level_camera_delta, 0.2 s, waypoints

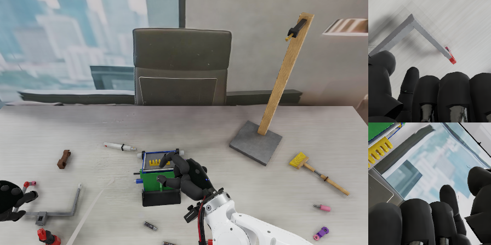R -59 516 313, -100 -1 6, -6 0 -100, 22, tips -16 -132 191, -8 -160 191, -19 -117 104, -8 -115 99, 5 -116 88. L -463 648 273, 8 99 12, -1 -12 99, 20, tips -16 142 198, -11 164 190, -13 122 113, 1 121 103, 13 122 90. Camera 695, 0 73 69, 100 0 0

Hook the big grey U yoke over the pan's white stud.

R492503498511490488499t500500500i500501500r500500500 L500500500500500500503t500500500i500500500
